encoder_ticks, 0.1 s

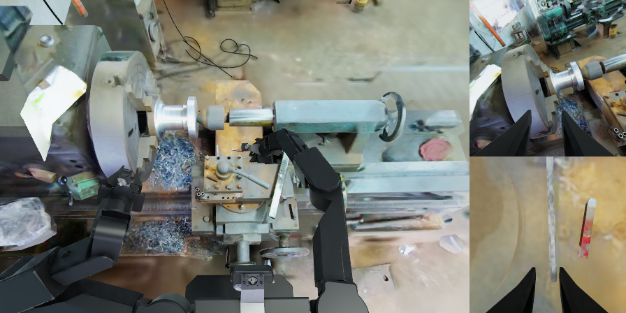R joints -76 7 103 -27 -47 61 8, 591 -54 979, 5 48 -87, 100 2 7, 24. L joints 101 -76 -58 141 68 43 -80, 345 296 1448, 94 -3 -33, -14 -94 -32, 31. Camera 35 51 2188, 42 -2 -91, -3 -100 1
1181,2128,3225,1744,1512,2743,2144,24,3192,1185,1385,3655,2820,2536,1136,31

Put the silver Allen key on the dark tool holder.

1143,2156,3207,1677,1484,2745,2179,26,3152,1226,1352,3600,2836,2461,1175,31
